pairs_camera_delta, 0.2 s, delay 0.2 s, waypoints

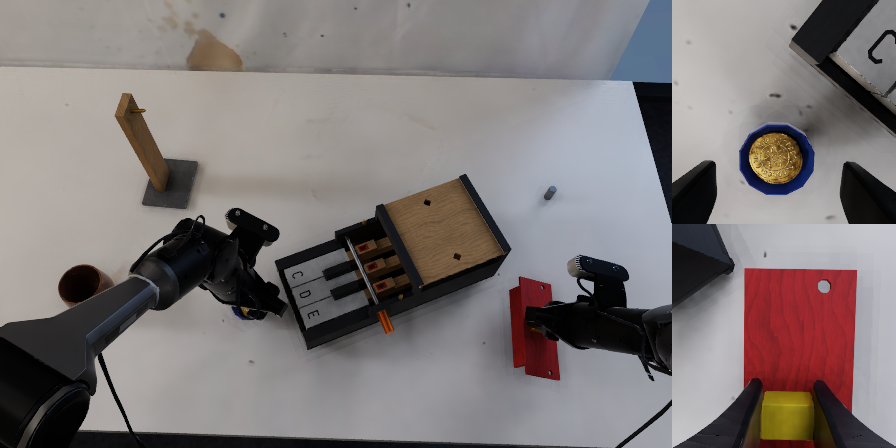R 316 147 838, -33 9 94, 92 24 31, 26. L -139 107 843, 6 36 93, 87 44 -23, 68. Camera 875, 0 -46 -89

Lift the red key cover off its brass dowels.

R: position x=+3 y=+12 z=+17 rotation rx=-1.0 ry=-0.3 rz=+0.4 grip=-26 | L: position x=+0 y=+0 z=+1 rotation rx=-0.2 ry=-0.2 rz=+0.4 grip=-1
